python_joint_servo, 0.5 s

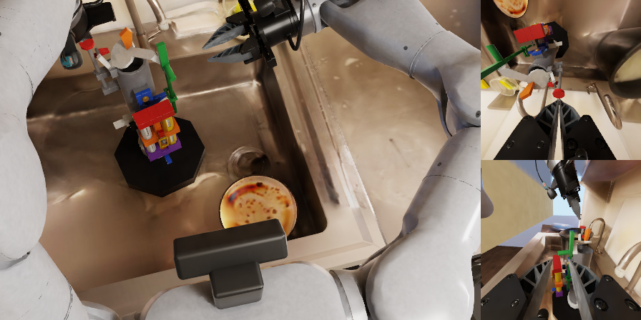R joints 7 -45 -20 -68 89 -8 73, 470 -44 426, -12 97 -21, 99 12 0, 25. L joints -72 -89 84 -91 -11 -45 -11, 514 164 470, 44 -2 -90, -6 100 -5, 0. Camera -71 19 1115, 43 -9 -90, -21 -98 0
right.servo_j([0.131, -0.794, -0.344, -1.192, 1.548, -0.139, 1.280])
right.gripper.move(0.025)
left.servo_j([-1.263, -1.558, 1.470, -1.592, -0.192, -0.777, -0.187])
left.gripper.move(0.000)

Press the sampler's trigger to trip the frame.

right.gripper.move(0.026)
left.servo_j([-1.223, -1.535, 1.434, -1.542, -0.138, -0.801, -0.209])
